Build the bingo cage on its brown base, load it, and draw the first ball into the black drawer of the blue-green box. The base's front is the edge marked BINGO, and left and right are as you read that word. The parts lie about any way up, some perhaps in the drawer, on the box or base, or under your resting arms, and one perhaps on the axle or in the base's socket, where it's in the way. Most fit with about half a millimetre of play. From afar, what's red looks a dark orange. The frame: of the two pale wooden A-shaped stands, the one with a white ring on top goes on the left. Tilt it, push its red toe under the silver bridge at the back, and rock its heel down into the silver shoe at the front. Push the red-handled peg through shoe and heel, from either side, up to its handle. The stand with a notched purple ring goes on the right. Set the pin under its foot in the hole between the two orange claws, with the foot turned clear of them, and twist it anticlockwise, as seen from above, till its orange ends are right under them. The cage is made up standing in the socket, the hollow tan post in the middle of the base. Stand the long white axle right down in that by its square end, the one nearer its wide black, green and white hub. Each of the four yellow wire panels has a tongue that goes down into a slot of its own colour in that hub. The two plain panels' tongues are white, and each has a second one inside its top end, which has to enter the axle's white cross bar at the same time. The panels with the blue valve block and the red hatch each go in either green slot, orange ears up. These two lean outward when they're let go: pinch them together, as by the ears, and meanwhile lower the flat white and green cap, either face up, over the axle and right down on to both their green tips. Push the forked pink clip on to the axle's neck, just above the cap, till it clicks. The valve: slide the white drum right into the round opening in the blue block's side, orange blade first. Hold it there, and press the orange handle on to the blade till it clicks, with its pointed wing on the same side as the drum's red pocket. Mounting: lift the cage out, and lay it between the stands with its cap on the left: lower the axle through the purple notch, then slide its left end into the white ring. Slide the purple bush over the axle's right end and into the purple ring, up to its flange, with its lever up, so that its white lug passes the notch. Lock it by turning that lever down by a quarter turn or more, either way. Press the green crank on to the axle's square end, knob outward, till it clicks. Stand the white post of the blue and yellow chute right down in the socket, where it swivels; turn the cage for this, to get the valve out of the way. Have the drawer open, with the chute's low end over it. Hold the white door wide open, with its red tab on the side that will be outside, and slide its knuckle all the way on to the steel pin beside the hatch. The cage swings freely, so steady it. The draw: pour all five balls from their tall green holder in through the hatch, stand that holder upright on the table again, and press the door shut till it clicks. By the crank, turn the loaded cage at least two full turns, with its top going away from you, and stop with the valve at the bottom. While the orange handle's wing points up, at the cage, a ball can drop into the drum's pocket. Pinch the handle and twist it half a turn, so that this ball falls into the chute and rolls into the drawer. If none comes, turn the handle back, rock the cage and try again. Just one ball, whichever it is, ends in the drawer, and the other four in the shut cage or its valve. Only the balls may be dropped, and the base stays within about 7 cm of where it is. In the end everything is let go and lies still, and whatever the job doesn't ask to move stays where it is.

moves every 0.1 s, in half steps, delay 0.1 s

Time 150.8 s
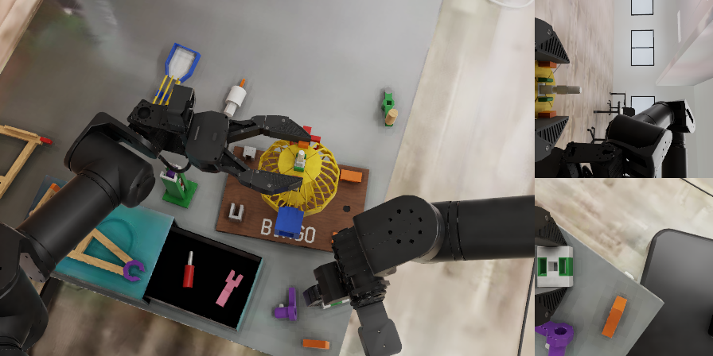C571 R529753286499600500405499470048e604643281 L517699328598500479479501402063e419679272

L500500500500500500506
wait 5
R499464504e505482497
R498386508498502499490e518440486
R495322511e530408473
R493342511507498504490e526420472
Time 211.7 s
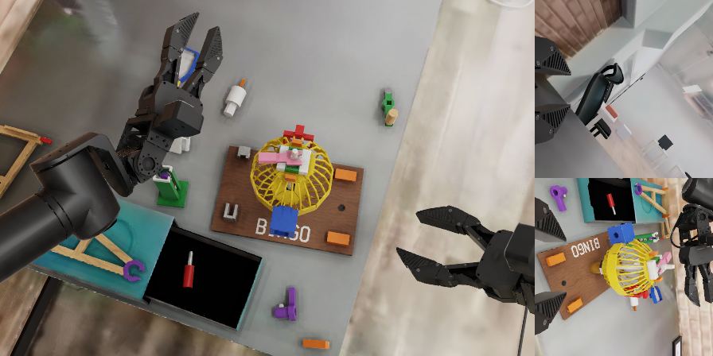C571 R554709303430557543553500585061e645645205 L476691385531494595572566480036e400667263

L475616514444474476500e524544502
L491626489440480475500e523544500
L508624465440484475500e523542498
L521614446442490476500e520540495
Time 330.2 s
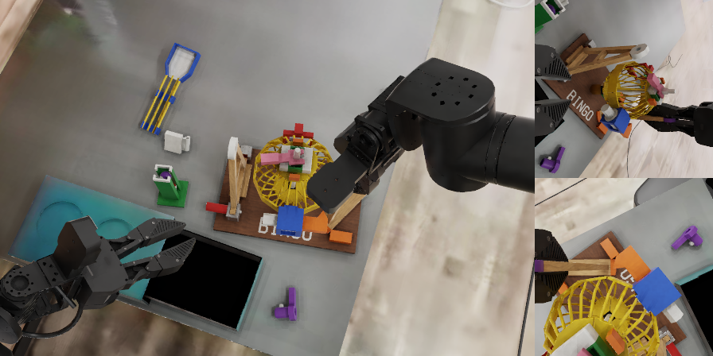C571 R536717326500600500427500568010e600617277 L470708302568557546556500417023e385677200

R502502501499468502491
R500502500500468500491
R500502500500468500491
R500502500500466500491
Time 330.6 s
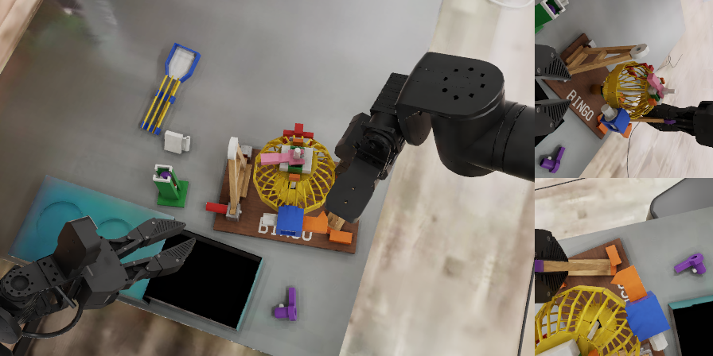C571 R536717326500600500412500548010e601618277 L470708302568557546556500417023e385677200

R500502500498468499491
R500502500498468499491
R500502500500468500491
R501502498500466500491
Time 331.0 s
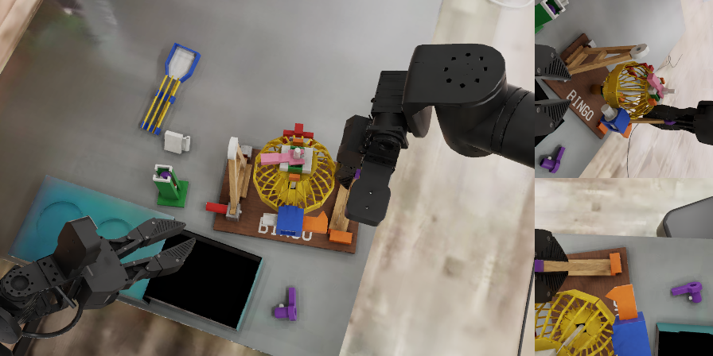C571 R536717326500600500403500525010e599620279 L470708302568557546556500417023e385677200

R500502500500480500491
hold
hold
hold
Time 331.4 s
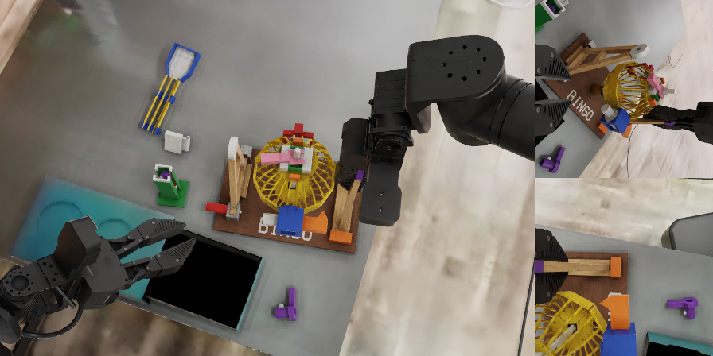C571 R536717326500600500401500513011e598621280 L470708302568557546556500417023e385677200

R500500500500500500522
R500500500500500500522
R501500498500500500519
R500498500500500500508
R500488500
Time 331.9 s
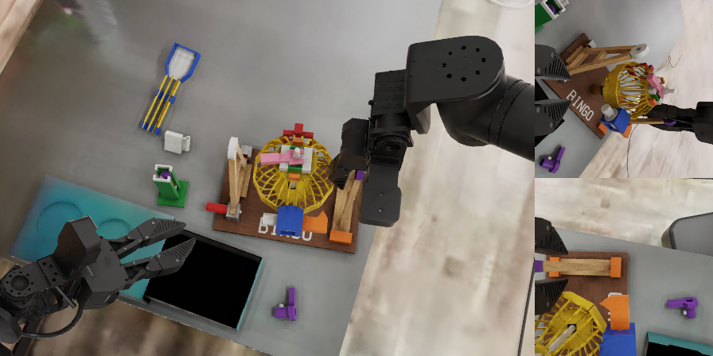C571 R536718326500600500401500513030e598621280 L470708302568557546556500417023e385677200

R502478501
R502470501
R501464502
R499464502
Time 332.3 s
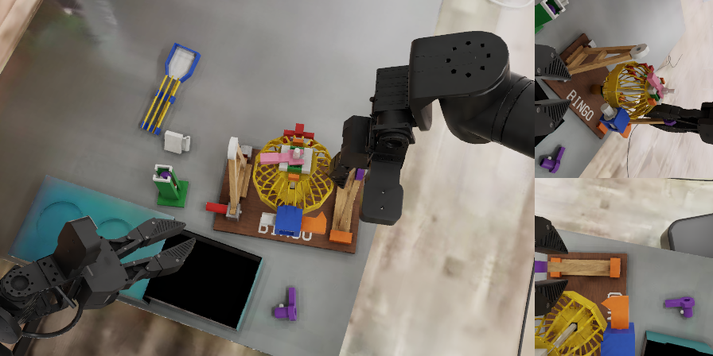C571 R536714326500600500401500513032e599620279 L470708302568557546556500417023e385677200

R499472502
R501472502
R501468502
R501464502
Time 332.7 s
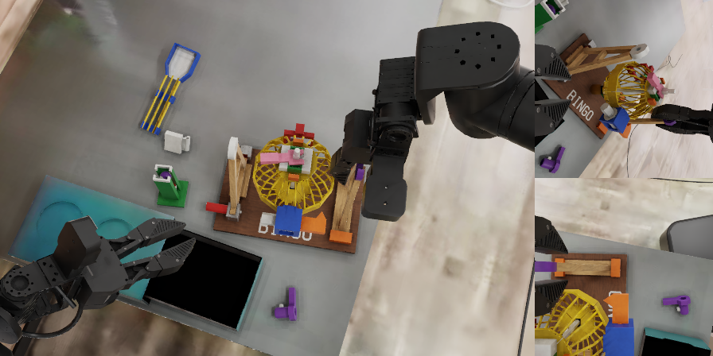C571 R536710325500600499401500513032e599618278 L470708302568557546556500417023e385677200

R501464502
R501474502
R499474502
R502470501
